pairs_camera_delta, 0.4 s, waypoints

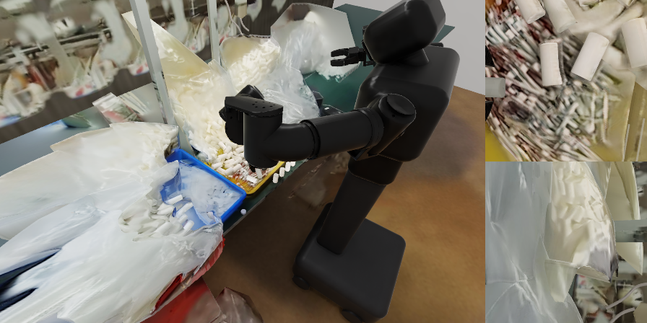R 428 -515 1252, -93 0 37, 26 -69 67, 94. L 61 25 970, -1 70 72, 97 -16 17, 29. Camera 765, 0 -69 -72

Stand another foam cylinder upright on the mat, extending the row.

L: position x=+4 y=+18 z=+16 rotation rx=-0.2 ry=+0.5 rz=-0.4 grip=-21
